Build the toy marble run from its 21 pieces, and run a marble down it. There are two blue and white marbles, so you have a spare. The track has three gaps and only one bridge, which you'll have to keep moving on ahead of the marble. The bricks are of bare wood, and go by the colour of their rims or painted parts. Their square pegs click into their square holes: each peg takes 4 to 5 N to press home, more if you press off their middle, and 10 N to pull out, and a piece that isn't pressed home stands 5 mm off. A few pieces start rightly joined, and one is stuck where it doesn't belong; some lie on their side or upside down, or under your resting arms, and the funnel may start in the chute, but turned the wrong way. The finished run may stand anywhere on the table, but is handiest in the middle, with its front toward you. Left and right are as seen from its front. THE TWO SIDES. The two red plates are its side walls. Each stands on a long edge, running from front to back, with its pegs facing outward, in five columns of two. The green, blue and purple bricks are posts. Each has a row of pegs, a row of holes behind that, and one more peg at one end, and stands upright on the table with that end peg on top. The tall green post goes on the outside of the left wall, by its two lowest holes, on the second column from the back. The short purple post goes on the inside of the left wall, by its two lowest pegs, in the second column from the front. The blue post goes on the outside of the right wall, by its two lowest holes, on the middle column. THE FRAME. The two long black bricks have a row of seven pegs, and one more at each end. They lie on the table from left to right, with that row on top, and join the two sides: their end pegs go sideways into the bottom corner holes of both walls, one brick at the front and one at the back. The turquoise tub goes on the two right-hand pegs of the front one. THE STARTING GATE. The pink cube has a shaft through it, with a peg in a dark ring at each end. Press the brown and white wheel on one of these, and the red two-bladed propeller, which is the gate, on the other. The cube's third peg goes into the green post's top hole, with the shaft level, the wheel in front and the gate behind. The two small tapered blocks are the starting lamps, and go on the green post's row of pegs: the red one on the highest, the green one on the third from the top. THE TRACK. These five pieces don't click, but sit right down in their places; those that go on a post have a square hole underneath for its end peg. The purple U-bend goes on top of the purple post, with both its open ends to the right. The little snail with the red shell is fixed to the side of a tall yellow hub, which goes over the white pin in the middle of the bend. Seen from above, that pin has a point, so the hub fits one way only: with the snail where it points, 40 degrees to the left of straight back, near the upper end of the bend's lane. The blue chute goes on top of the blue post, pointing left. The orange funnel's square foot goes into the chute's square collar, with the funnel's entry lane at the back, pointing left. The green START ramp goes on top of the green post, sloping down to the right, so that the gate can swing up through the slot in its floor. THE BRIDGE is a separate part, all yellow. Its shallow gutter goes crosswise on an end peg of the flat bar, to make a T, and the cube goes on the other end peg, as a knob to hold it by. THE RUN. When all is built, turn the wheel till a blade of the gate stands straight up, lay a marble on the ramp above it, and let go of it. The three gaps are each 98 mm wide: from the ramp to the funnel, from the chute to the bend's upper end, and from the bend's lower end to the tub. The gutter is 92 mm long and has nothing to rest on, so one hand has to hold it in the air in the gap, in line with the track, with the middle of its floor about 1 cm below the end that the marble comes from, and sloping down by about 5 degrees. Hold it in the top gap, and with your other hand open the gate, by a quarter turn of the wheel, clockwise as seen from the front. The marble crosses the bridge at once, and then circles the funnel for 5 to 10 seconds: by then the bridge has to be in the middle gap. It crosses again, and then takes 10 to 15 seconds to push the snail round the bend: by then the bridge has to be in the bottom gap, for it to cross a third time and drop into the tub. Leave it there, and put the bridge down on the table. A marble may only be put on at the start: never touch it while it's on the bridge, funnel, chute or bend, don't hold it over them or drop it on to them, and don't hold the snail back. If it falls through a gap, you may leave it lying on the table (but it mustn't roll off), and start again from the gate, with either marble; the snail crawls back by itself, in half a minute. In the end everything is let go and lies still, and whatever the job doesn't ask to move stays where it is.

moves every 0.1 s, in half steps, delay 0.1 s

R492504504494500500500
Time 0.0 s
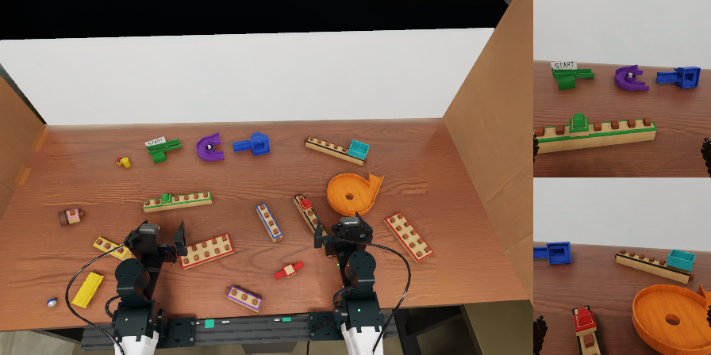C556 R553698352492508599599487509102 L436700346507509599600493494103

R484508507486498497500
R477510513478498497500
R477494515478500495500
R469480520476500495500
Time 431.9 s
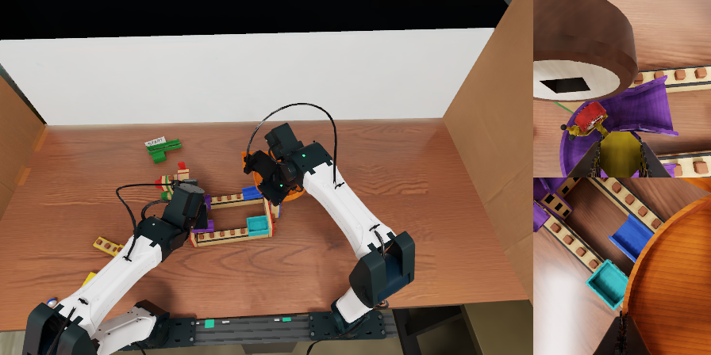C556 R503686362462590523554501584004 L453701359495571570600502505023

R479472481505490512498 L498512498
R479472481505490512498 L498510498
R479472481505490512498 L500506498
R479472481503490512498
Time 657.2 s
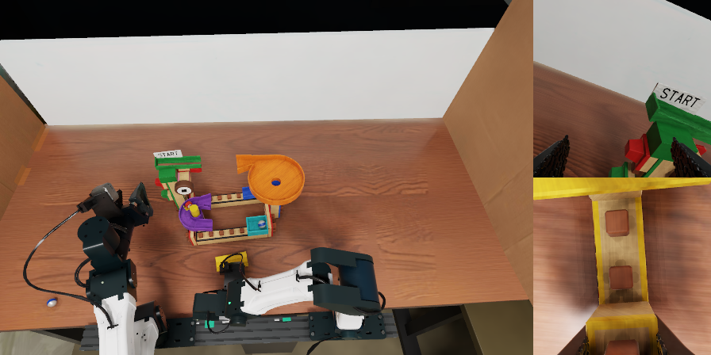C556 R484736309490591540598501522031 L420671356491512599593466512064

R506506500
R506504500
R506504500
R506504500
R506504500
R506504498
R506504498
R504504498
R504504498
R504502498
R504502498
R504502498
R504502498
R504502498
R504502498
R504502498
R502502498500500500532
R498500500500500500532
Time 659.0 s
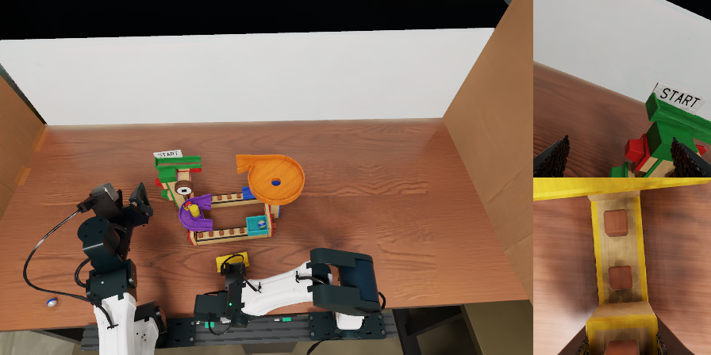C556 R485736309490591540598501521034 L420671356491512599593466512064

R498490496500500500525
R494480494
R491468489
R483454489500498508500
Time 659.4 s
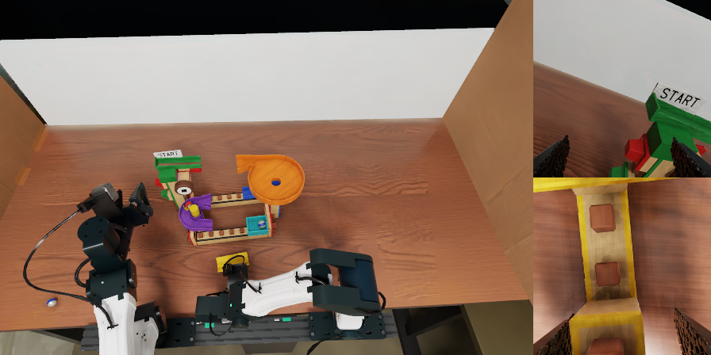C556 R488737308494591540598497521062 L420671356491512599593466512064

R474430493501498512500
R468408494501498516500
R472388498501498518500
R480376503501500518500
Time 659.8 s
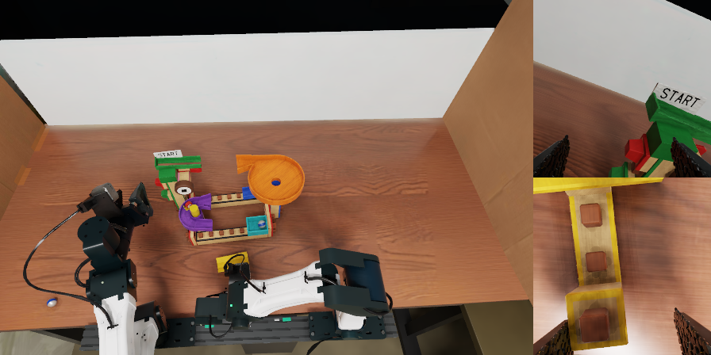C556 R490730307497592540598494521062 L420671356491512599593466512064

R486376507501500518500
R487382513501500518500
R489400517501498516500
R491412522501498514500
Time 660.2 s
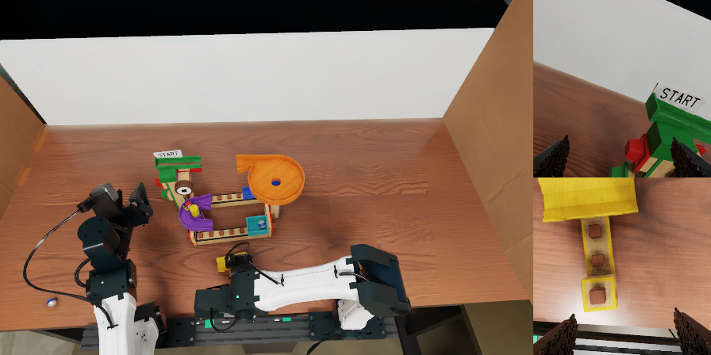C556 R492715307495591540598496521062 L420671356491512599593466512064

R489436519501498512500
R483454513501496512500
R483466509501496510500
R483468509499496510500
